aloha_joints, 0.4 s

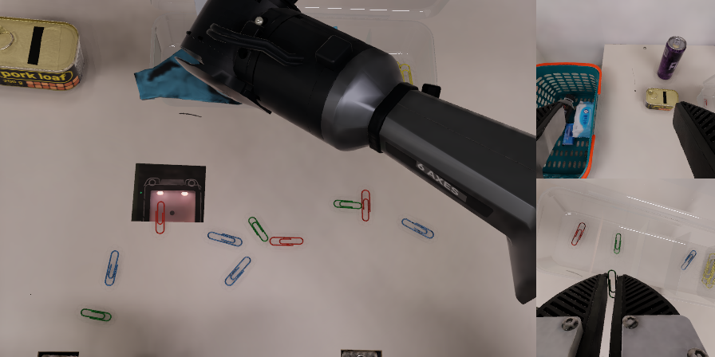R joints 47 104 -78 -22 56 45, 327 -32 92, 40 -2 -92, 23 -97 12, 6. L joints -1 42 -69 0 68 0, 213 290 338, 80 0 -60, 1 -100 2, 94. Camera 7 -11 699, 34 -7 -94, -1 -100 7
[-0.013, 0.739, -1.202, -0.006, 1.191, 0.004, 1.00, 0.829, 1.818, -1.366, -0.391, 0.979, 0.793, 0.07]

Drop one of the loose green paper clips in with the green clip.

[-0.013, 0.739, -1.202, -0.006, 1.191, 0.004, 1.00, 0.800, 1.847, -1.387, -0.433, 0.930, 0.752, 0.02]
